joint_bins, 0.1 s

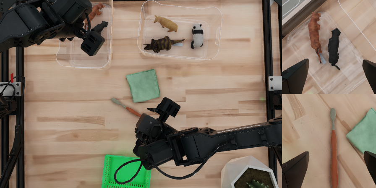R joints 16 116 78 -26 26 42, -55 2 88, 31 52 -80, 85 -53 -1, 69. L joints 37 95 70 -46 -5 -12, 229 177 142, 28 -22 -94, -65 -76 -1, 69. Camera 0 2 870, 4 1 -100, -2 -100 -1

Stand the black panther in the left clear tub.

128 128 128 128 128 128 223 128 128 129 126 128 128 221
